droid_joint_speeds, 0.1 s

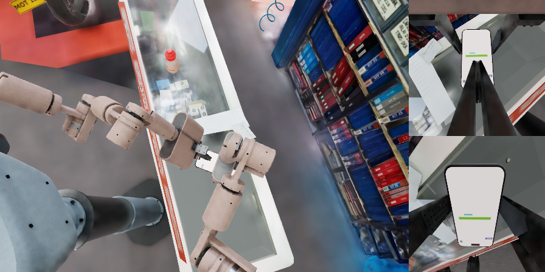R joints -31 99 61 -56 22 111 86, 502 -121 79, 0 0 -100, -82 -58 0, 75. L joints -120 -114 147 -94 -8 94 -13, 465 -68 124, 33 -47 -82, -81 -58 1, 0. Camera 373 -194 993, 14 21 -97, 83 -55 0

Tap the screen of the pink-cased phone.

[0.00, 0.00, 0.00, 0.00, 0.00, 0.00, 0.00, 0.23, 0.07, 0.06, 0.06, 0.05, 0.03, -0.16, 0.00, 1.00]
